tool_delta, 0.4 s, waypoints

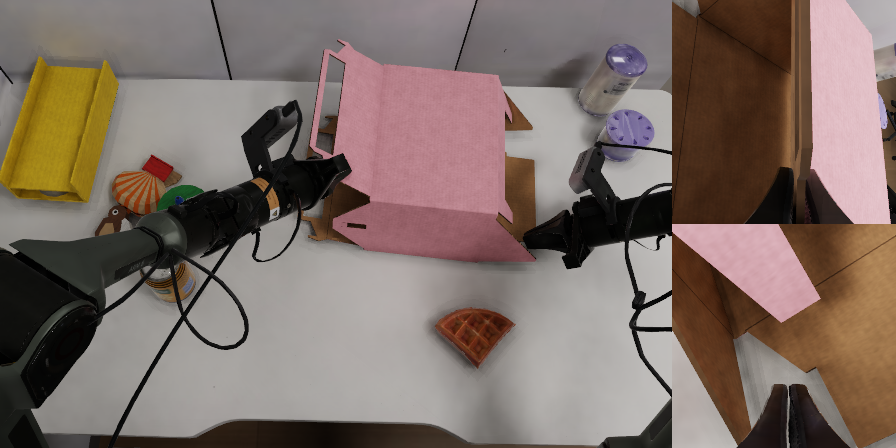R 305 821 340, -75 66 6, 44 43 79, 0. L 12 708 396, 68 45 57, 59 -81 -7, 2. Camera 863, 1 91 40, 100 -1 0

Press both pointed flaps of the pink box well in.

R530483481493506502500 L492502491502499501498
